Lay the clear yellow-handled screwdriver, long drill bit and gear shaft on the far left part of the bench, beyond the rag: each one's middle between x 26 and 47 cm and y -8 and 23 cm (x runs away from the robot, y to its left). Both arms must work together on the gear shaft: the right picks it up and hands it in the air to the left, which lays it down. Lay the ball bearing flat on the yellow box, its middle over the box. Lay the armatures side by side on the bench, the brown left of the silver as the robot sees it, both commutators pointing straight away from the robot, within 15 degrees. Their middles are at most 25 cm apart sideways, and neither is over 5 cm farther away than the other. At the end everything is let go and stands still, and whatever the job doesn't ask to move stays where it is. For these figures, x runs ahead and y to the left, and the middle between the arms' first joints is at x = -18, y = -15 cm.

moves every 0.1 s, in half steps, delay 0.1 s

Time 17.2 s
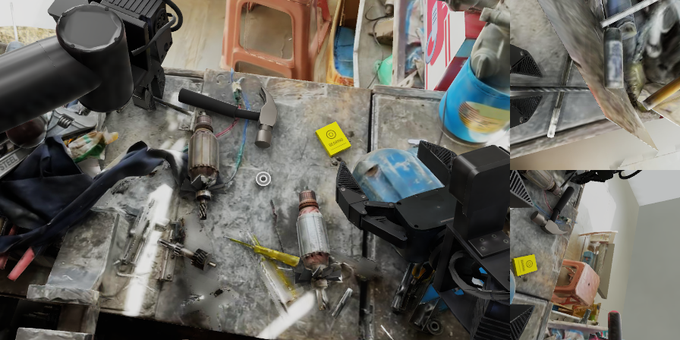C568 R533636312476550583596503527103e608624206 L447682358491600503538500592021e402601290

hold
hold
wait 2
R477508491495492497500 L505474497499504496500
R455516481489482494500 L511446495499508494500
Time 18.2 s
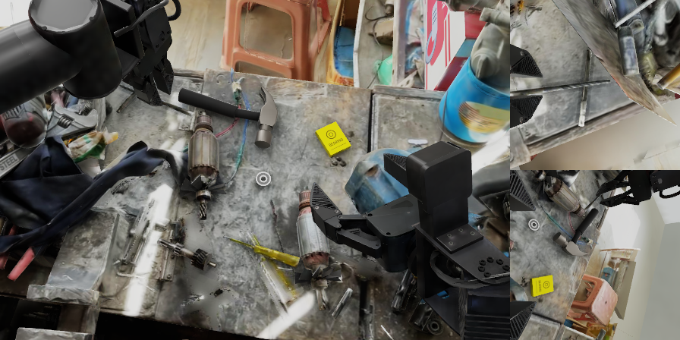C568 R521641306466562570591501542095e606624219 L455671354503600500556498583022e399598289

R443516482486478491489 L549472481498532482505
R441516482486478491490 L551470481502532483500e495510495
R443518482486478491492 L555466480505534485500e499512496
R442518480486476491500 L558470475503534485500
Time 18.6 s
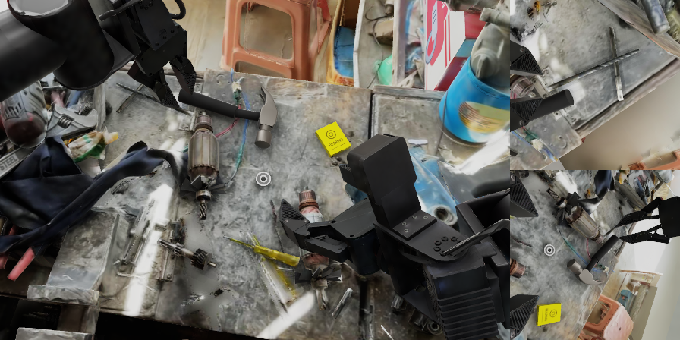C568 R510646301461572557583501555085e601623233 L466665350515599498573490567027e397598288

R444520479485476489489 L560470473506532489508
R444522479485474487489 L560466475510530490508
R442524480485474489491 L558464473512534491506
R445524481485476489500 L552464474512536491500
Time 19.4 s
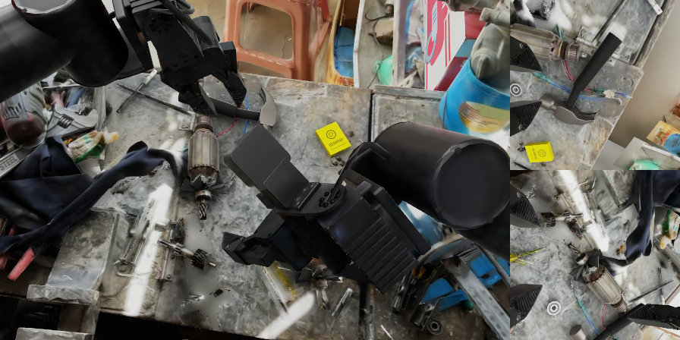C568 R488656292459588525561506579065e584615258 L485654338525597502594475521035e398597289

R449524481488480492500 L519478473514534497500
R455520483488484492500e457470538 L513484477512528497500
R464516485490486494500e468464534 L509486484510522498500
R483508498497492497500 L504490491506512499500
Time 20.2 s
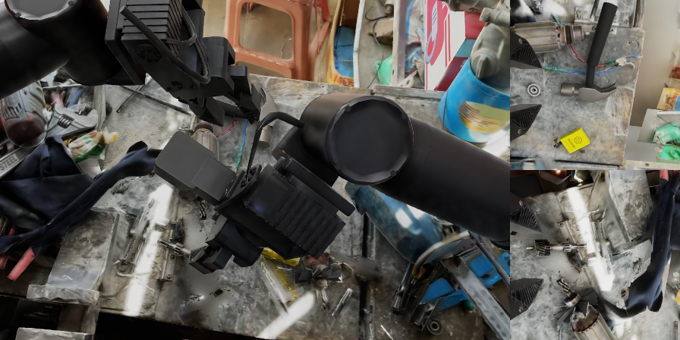C568 R476662287462592507548513587051e572608269 L489650332529595506595471491045e397594289

R492504500499496496500 L499494494504508501500
R491506498500496498500 L501494494504506501500
R489506494498496498500 L501498494504506501500
R486506493496494499500e490472512 L501498494502508500500
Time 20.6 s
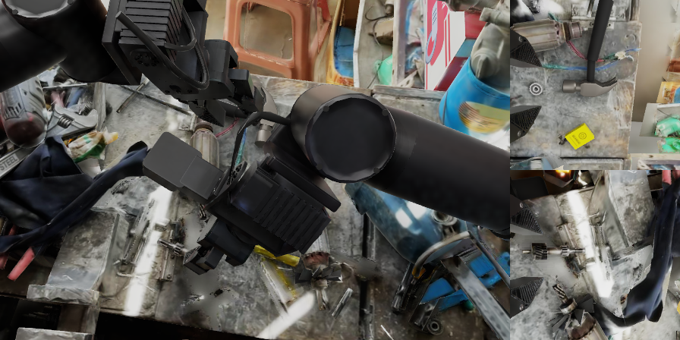C568 R474663287464593506546513588051e570603271 L489649331529596507595472486046e397592289

R490504494e496464511 L501498494
hold
Le498488500
Le498488500
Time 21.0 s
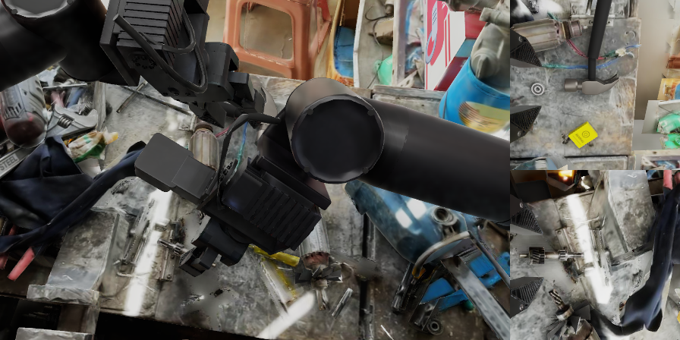C568 R473663286464593504544514589051e570600272 L489649330529595506595472484046e397592289

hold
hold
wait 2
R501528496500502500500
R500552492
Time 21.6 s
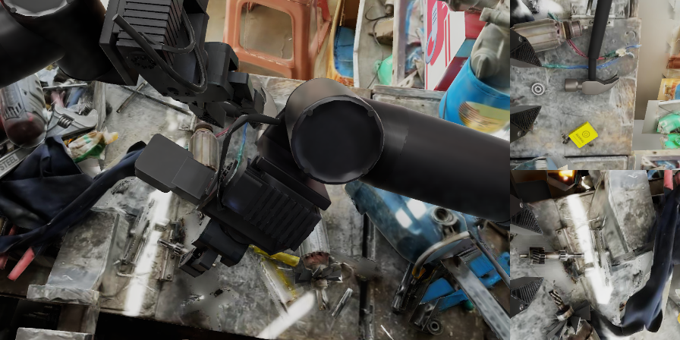C568 R473664287464593505544513589051e570601272 L489649330529595507595472484046e396591289

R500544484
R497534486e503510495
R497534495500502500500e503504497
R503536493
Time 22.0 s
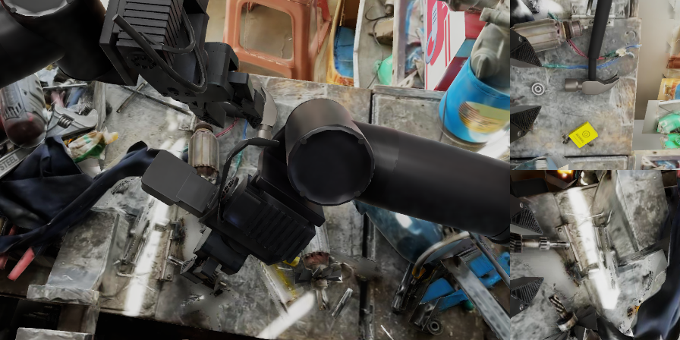C568 R473673285464593505545513588051e570605270 L489649330529595507595472484046e396591289

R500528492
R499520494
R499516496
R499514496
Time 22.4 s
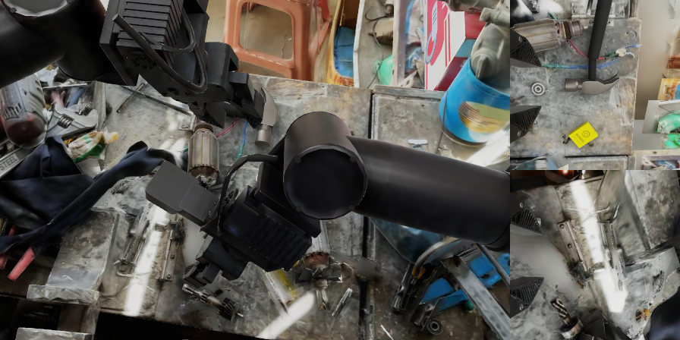C568 R473677284464593505545513588051e570607269 L489649330529595507595472484046e396591289

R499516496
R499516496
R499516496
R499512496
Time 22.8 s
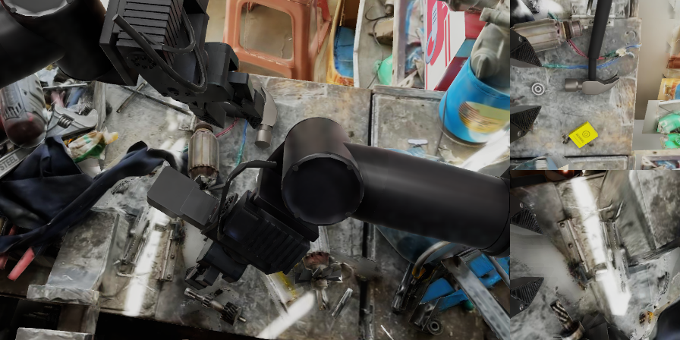C568 R473680284464593505545513588051e570608269 L489649330529595507595472484046e396591289

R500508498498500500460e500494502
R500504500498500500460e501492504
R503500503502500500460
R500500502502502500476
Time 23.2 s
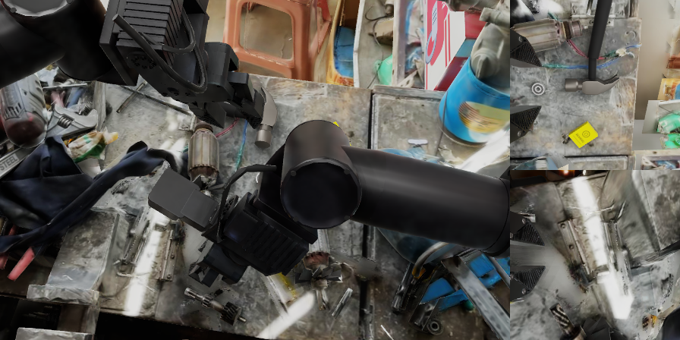C568 R473681283464593504545514588011e571608269 L489649330529595507595472484046e396591289

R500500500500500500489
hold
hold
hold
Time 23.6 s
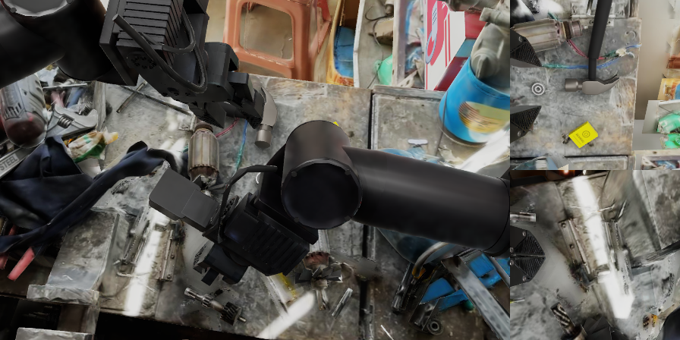C568 R473681283464593504545514588000e571608269 L489649330529595507595472484046e396591289

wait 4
R505474495
R508448488
R522446477502500500518
R533460462502498500518
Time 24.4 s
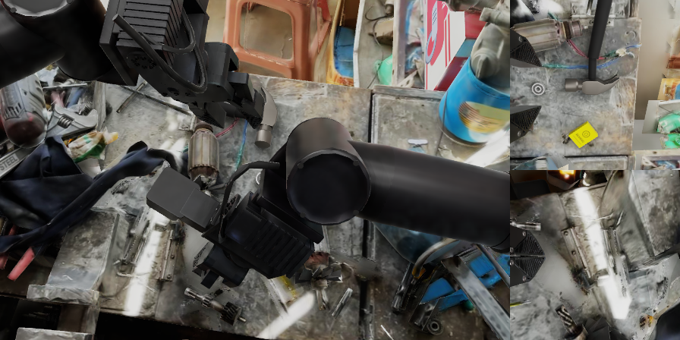C568 R474674280464593504545514588002e574605269 L489649330529595507595472484046e396591289

R540476448502498500530
R539482444502498500521
R540494440500498500513
R537502445500498500505
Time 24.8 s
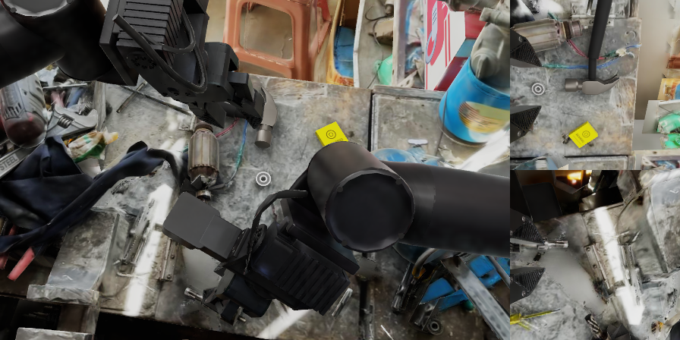C568 R482669270464593505544513589031e581604266 L489649330529595507595472484046e396591289

R524504462
R511520477498498498518
R503532487498500498518
R503536485498500500514
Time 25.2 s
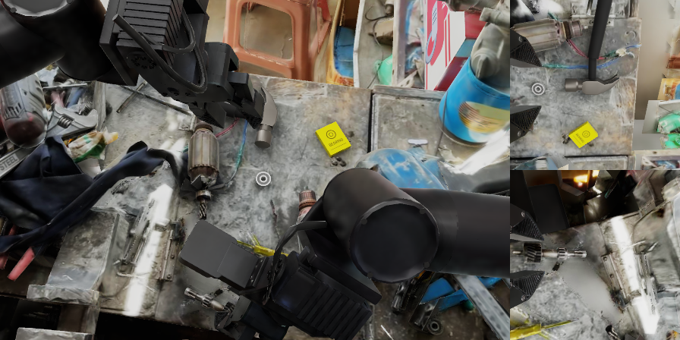C568 R485673265464593504544513589045e585606262 L489649330529595507595472484046e396591289

R501530487498500500505
R503520487
R502516491
R501516496
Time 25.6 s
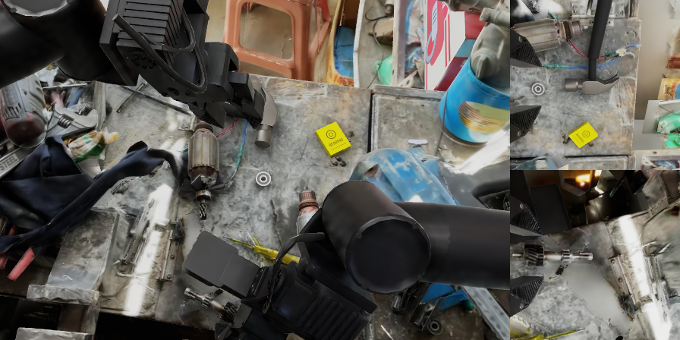C568 R485677264464593504544513589049e585609261 L489649330529595507595472484046e396591289

R501516496
R501516496
R501518496
R501516494
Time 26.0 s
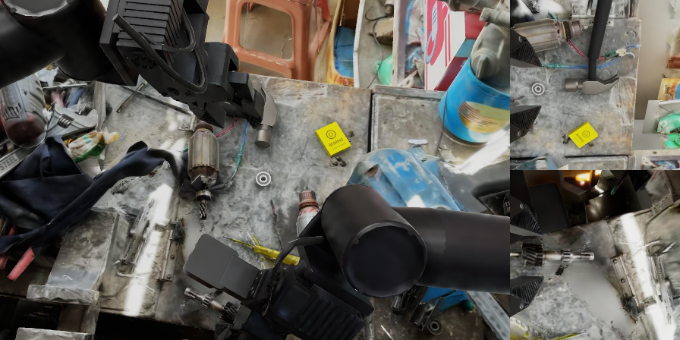C568 R485680263464593504544513589049e585611260 L489649330529595507595472484046e396591289

R501508496500500500460
R501504496500500500460
R502502498500500500460
R502502498500500500472
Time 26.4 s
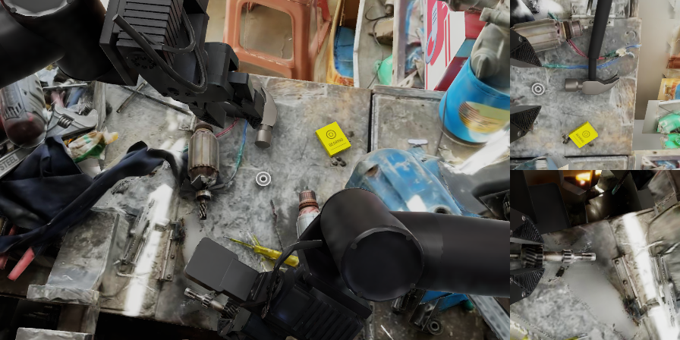C568 R485681263464593504544513589029e585612260 L489649330529595507595472484046e396591289

R502502500500500500472
R502502500500500500472
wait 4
R505476505498506500490 L507498494
R508450510498512500490 L512498487
R513442530503524503490 L517496482
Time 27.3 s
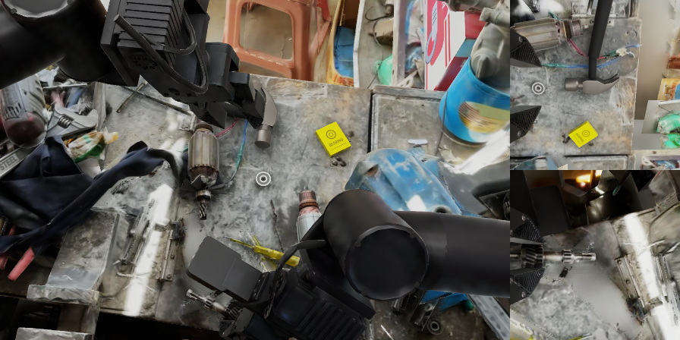C568 R486677263464593503547515587029e587611259 L490649329529595507595472484046e397591289

R517452539503532505490 L516496480
R523466538501536506490 L518498480
R521470538501536506490 L517498482
R522474536501536506490 L518498480
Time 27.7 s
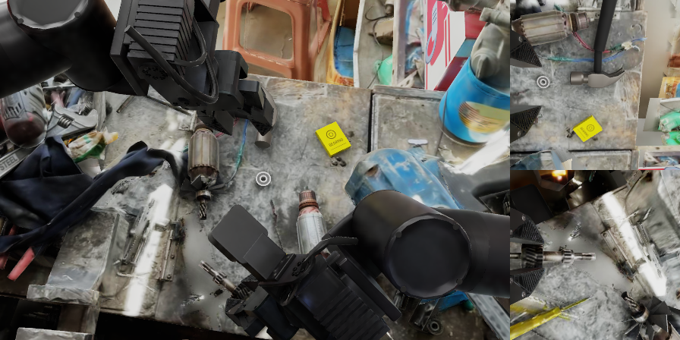C568 R490670270463592514567516573029e593607255 L493648326529595507595472484046e397590289

R522476534501536506490 L518498480e505488505
R522478534499536506490 L518498480e505486505
R521480532499536506490 L515494482
R522480534501538506490 L517494482
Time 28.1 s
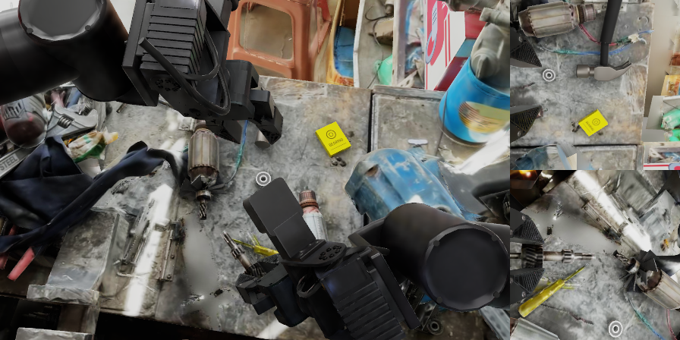C568 R495666278465591524583518553029e599608249 L496647322529595507595472484046e398589290

R519480533499536506490 L517498482
R519480533499536506490 L518498482
R522480536501536506490 L518498480
R521482532501536506490 L518496480
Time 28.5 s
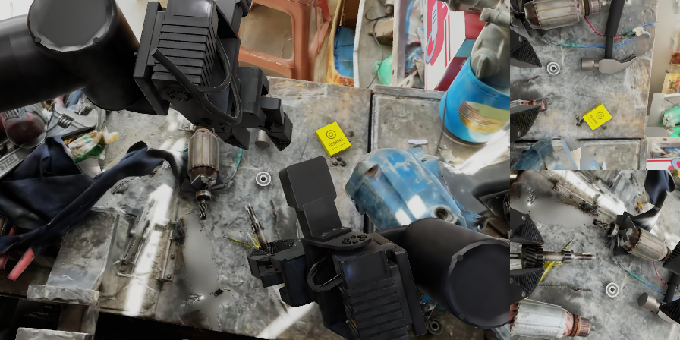C568 R500663285469590532593521529029e602609245 L499647319529595507595472484046e399589291

R522480534501536506490 L516496480
R519480533500536508490 L516496480
R520480537500536508490 L516496480
R520482535501534506490 L517496482
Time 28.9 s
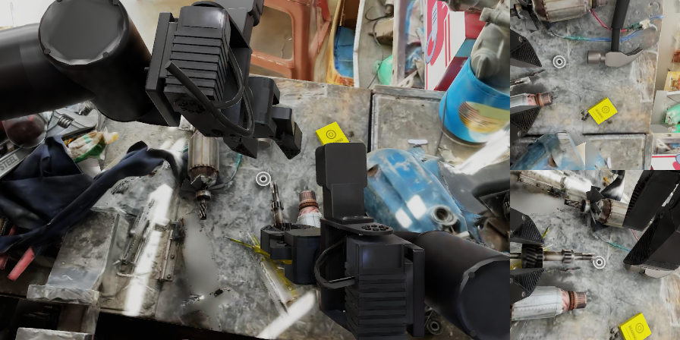C568 R505660292475589539597526504029e603610242 L502646315529595507595472484046e401589291

R516482533501530504490e496492511 L515496484
R505484523501520504490e497484515 L512498487e507488505
R501486522502512502490 L510498490e507486505
R495490522500510502490 L507498494
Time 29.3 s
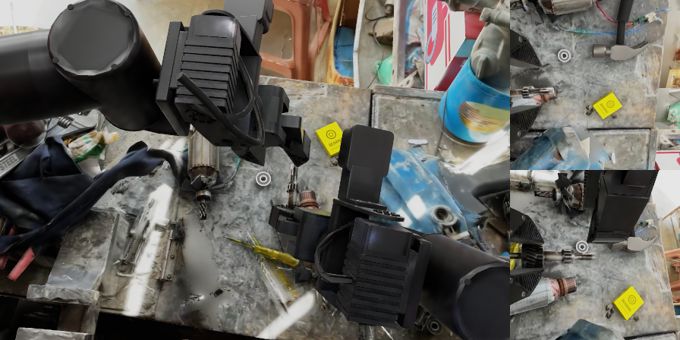C568 R507658297480588543595527488029e602610243 L504646313529595507595472484046e402588292

R494492520500508502490 L507498494
R496490517502506502490e496480517 L507498494
R496490517502506502490e498474519 L505498493
R496490517 L505500495
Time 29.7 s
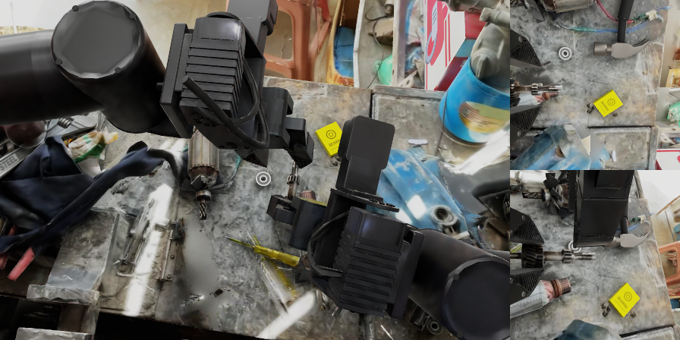C568 R507658300482588544594528483029e601609246 L505645312529595507595472484046e402587292

R495492515500504502490 L505500495
R495492515 L505500495
R496492509e497484513 L501500496
R497492507e500482510
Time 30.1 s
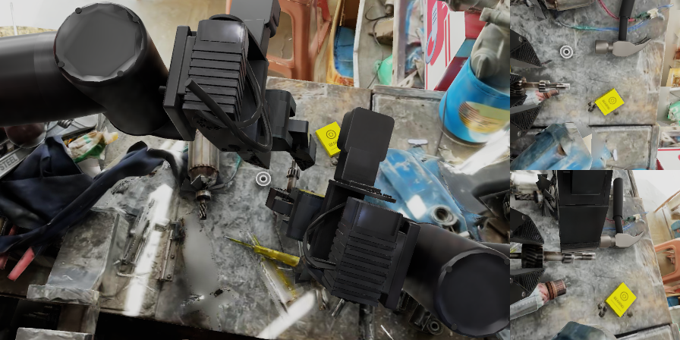C568 R506657302482588544594529481029e601607248 L506645312529595507595472484046e403587293

R499492504
R498494502
R496496501
R496494501
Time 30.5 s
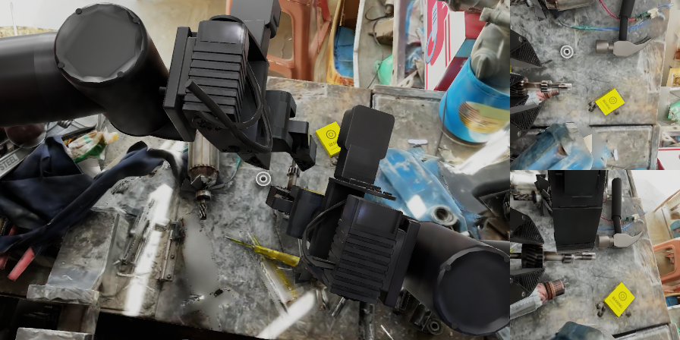C568 R507657302482588544594528481029e601606248 L506645311529595507595472484046e403587293

R496496501
R498496500
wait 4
L506520501
L509536502
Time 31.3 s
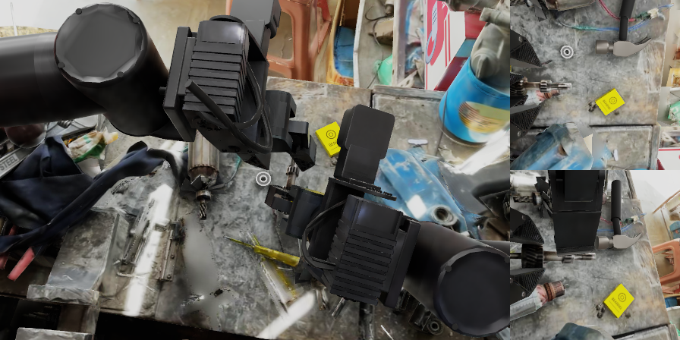C568 R506656302482588545594529481029e601605248 L506646312530595507595472483046e403588293

L506538501
L504530501
L507526503
L504524501
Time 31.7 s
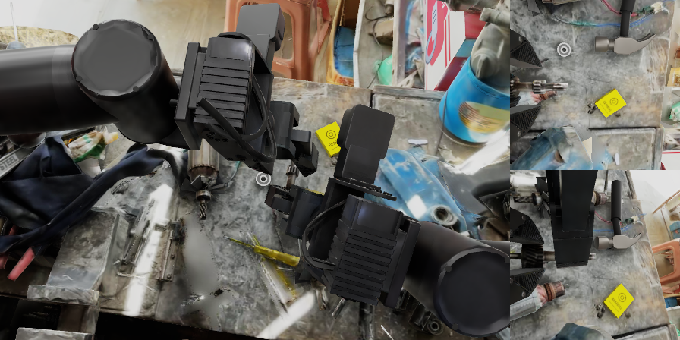C568 R506656302482588545594529481029e601605248 L508652312529595507595472483046e404590293

L504520501
L502516502
L503516503
L503514503
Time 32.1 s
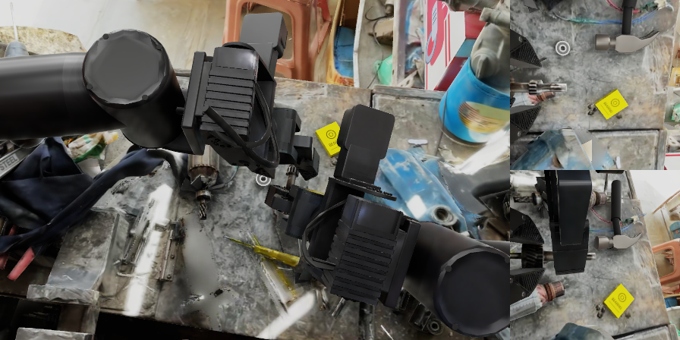C568 R506656302482588545594529481029e601605248 L508655312529595507595472483046e405592293

L505514503
L504514501
L502510502502500502460
L500504502502500502460
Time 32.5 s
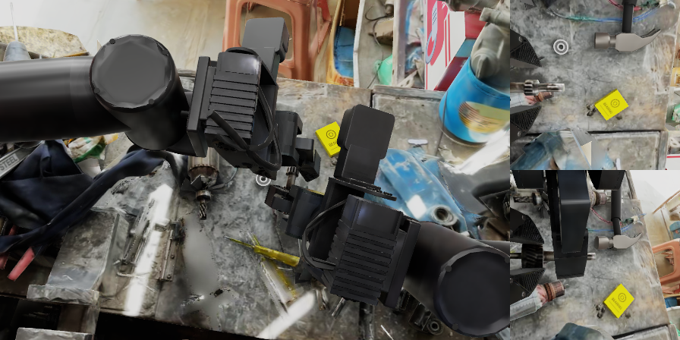C568 R506656302482588545594529481029e601605248 L509657312529595507595473483037e405592293

L500502500500500500463
L500500500500500500476
L500500500500500500476
L500500500500500500476
R500500502500502500524
R500500502500502500524
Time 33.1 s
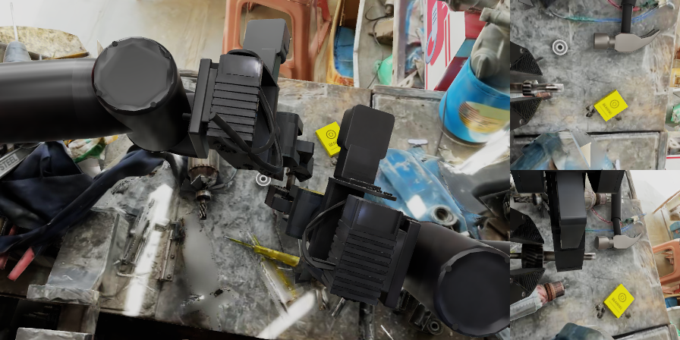C568 R506656302482588545594529481030e601605248 L509657312529595507595473483025e406592293

R500502500500502500521
R500504498500500500509
R499504496
hold
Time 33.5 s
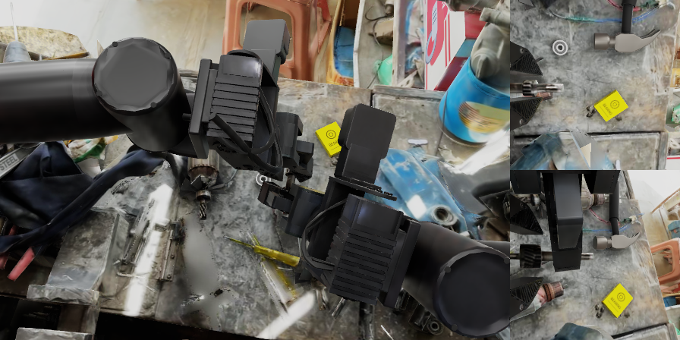C568 R506656303482587545594529481051e601606248 L509657312529596507595473483025e406592293

hold
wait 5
R503484493 L496500529500498500490
R507468484 L494500557500496500490
R509458484 L479502570498480502490
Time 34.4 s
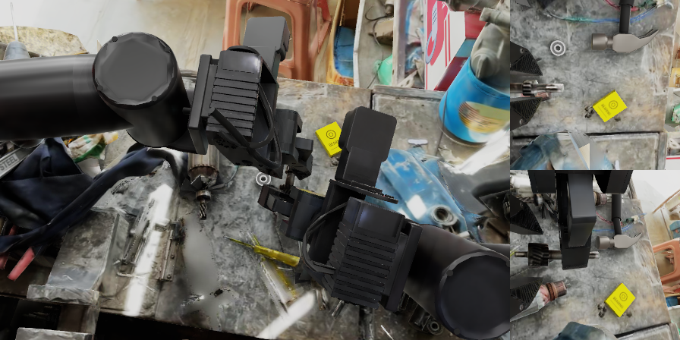C568 R507654300482588544594529481051e601604248 L508658317528596507595473484025e406592293

R509458484e511458504 L469504562497470503490
R505474493e508458507 L458508552495464503490
R504486501 L453510545493462506490
L451512537493462506490
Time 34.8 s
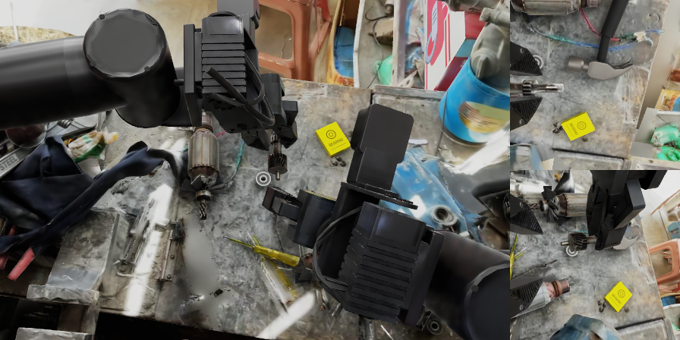C568 R508649298482587545594529481051e603599248 L501659328524597510597476507025e404592293

L453510537495460505490e484516491
Re500472508 L450510535495460505490e486518491
Re500466510 L453512531493462504490
R503498503 L451512529493462504490
